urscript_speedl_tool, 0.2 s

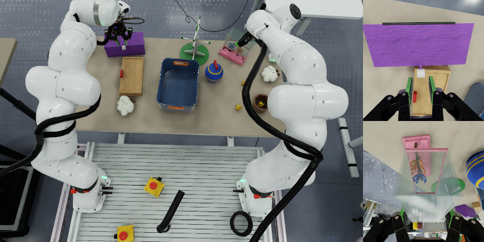R 324 985 871, -38 87 31, -63 0 -78, 69. L -296 1017 872, 0 100 0, 99 0 11, 36. Camera 1149, 2 92 39, 100 -2 0

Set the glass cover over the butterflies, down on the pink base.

speedl(in_tool([-0.030, -0.064, 0.096, -0.15, -0.05, -0.29]), a=5) # right
rq_move(171) # right
speedl(in_tool([0.000, 0.000, 0.000, 0.00, 0.00, 0.00]), a=5) # left
rq_move(155) # left
